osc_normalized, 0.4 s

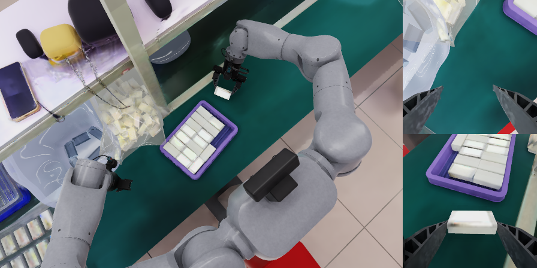R 395 -234 61, -25 50 -83, 89 45 1, 68. L 348 333 132, 0 0 -100, -77 -63 0, 82. Camera 120 124 1089, 18 -15 -97, -64 -77 0

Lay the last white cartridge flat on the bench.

[-0.004, -0.026, 0.003, 0.069, 0.034, -0.065, -0.38, 0.000, 0.000, 0.000, 0.000, 0.000, 0.000, -0.99]
